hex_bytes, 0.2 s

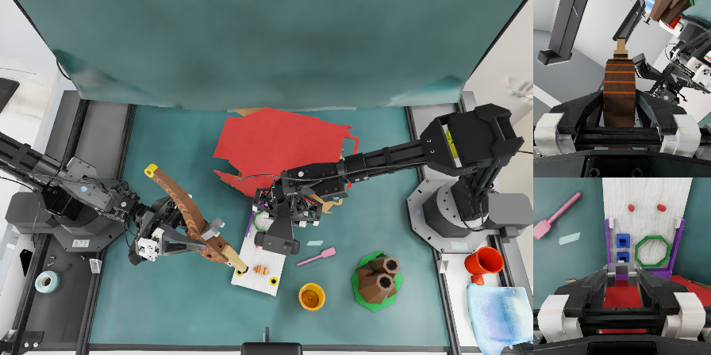R 39 818 273, -2 100 1, -97 -2 24, 33. L -129 670 183, 94 5 -34, 28 47 84, 36. Camera 906, -1 91 42, 100 1 0

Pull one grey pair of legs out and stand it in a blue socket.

7FE8048197F7803810FFF800800800800800800FFF
